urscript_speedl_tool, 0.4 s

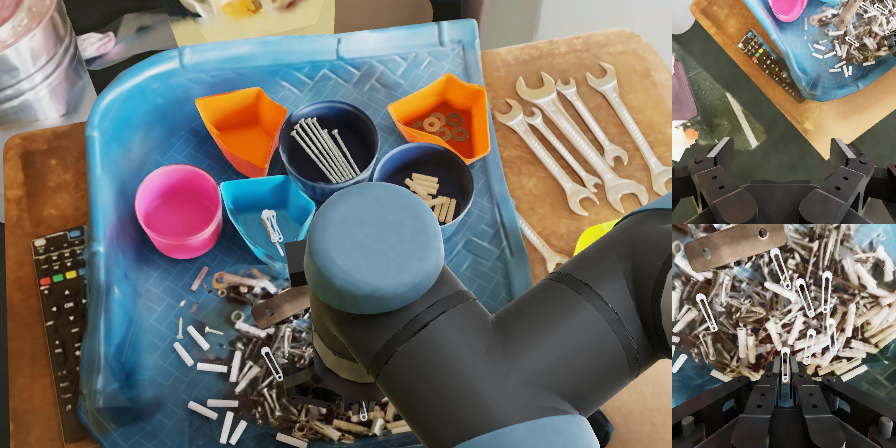R 21 699 206, 0 100 0, 98 0 19, 6. L -263 436 205, 0 100 0, 86 0 -50, 85. Camera 742, 0 88 47, 100 0 0

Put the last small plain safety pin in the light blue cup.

speedl(in_tool([-0.002, -0.001, -0.058, 0.00, 0.00, 0.00]), a=5) # right
rq_move(255) # right
speedl(in_tool([0.000, 0.000, 0.000, 0.00, 0.00, 0.00]), a=5) # left
rq_move(0) # left
